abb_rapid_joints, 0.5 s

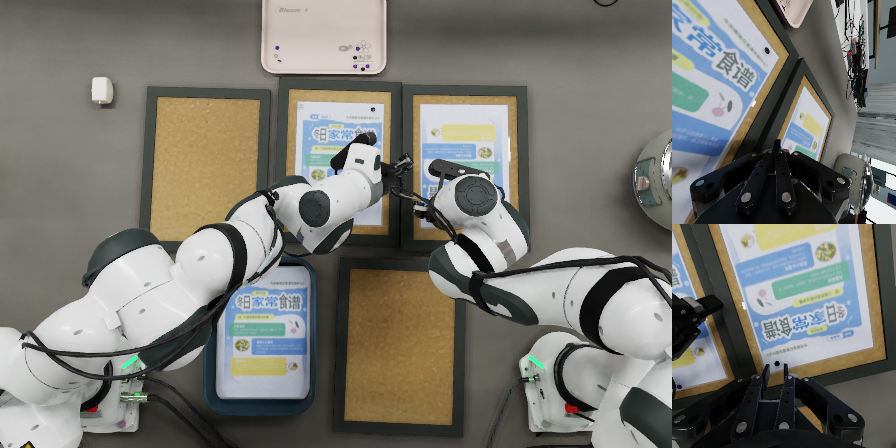R joints 63 8 -21 -148 7 156 52, 331 -234 64, 0 0 -100, -27 -96 0, 26. L joints -54 54 -5 -94 -13 193 -75, 457 -171 57, 38 -59 -71, 39 -60 70, 0. Camera 209 -1 1267, 9 0 -100, 0 -100 0
T_ROB_R: MoveAbsJ [62.6,8.5,-21.1,-148.3,6.7,156.1,52.2], vmax, fine, tool0;
T_ROB_R: g_MoveTo 26.3;
T_ROB_L: MoveAbsJ [-54.3,54.2,-5.1,-94.0,-13.2,192.9,-74.7], vmax, fine, tool0;
T_ROB_L: g_MoveTo 0.1;

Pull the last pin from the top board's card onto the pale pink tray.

T_ROB_R: MoveAbsJ [61.8,11.2,-19.8,-148.2,9.3,158.7,50.2], vmax, fine, tool0;
T_ROB_R: g_MoveTo 25.6;
T_ROB_L: MoveAbsJ [-53.7,55.3,-5.6,-93.5,-12.8,193.7,-74.5], vmax, fine, tool0;
T_ROB_L: g_MoveTo 0.0;
